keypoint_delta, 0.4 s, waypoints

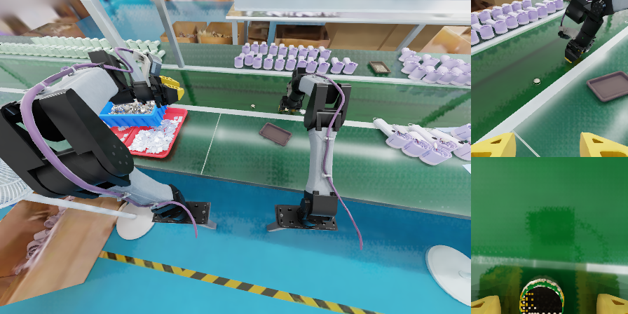R 288 573 656, 3 93 38, 100 0 -9, 51. L -206 285 446, 81 25 52, 54 2 -84, 33. Camera 573, -3 86 50, 100 3 0

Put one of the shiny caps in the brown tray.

R500505500501500499492501500 L500500500503500496498499504
